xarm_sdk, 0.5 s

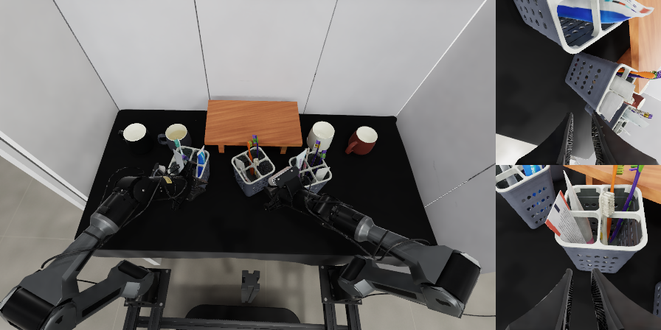R 242 -75 160, 57 54 -62, 62 -78 -11, 16. L 235 128 192, 40 -54 -74, 68 -37 64, 17. Camera -95 10 883, 50 -2 -87, -1 -100 2
right.set_servo_cartesian([242.3, -74.8, 159.7, -169.9, -50.8, 30.5])
right.set_gripper_position(137)
left.set_servo_cartesian([235.5, 128.1, 191.7, 139.2, 12.5, 50.9])
left.set_gripper_position(143)

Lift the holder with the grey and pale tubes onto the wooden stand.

right.set_servo_cartesian([273.8, -68.4, 174.4, -180.1, -49.5, 29.7])
right.set_gripper_position(143)
left.set_servo_cartesian([233.7, 159.0, 197.9, 140.9, -10.6, 37.8])
left.set_gripper_position(142)
